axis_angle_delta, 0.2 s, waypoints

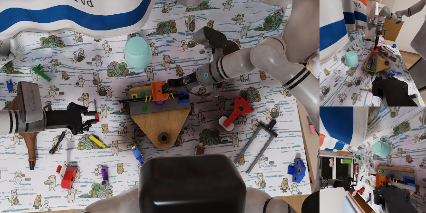R 326 -6 134, -4 69 -72, 4 -72 -69, 4. L 258 211 149, 10 -79 -61, -96 -23 13, 20. Camera 109 28 964, 20 -1 -98, -7 -100 0

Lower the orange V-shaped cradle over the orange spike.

right position: -0.2 0.1 -0.3; rotation: 0.25 0.45 0.86 1.1; gripper: 0.0
left position: 0.0 0.0 0.0; gripper: 1.9
